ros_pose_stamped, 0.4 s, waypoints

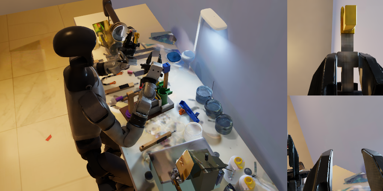R 296 41 287, 49 80 36, 87 -40 -29, 29. L 240 154 324, 28 -16 95, 96 -3 -29, 19. Camera -43 -771 1028, 22 63 -75, 94 -33 0
right_pose: {position: {x: 0.2956, y: 0.0410, z: 0.2867}, orientation: {x: -0.533, y: -0.196, z: -0.645, w: 0.512}}
right_gripper: {position: 0.0289}
left_pose: {position: {x: 0.2400, y: 0.1539, z: 0.3241}, orientation: {x: -0.049, y: 0.155, z: -0.716, w: 0.679}}
left_gripper: {position: 0.0187}

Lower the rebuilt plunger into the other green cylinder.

right_pose: {position: {x: 0.2376, y: 0.0832, z: 0.3262}, orientation: {x: -0.459, y: -0.270, z: -0.549, w: 0.644}}
right_gripper: {position: 0.0303}
left_pose: {position: {x: 0.2401, y: 0.1539, z: 0.3241}, orientation: {x: -0.049, y: 0.154, z: -0.716, w: 0.679}}
left_gripper: {position: 0.0000}
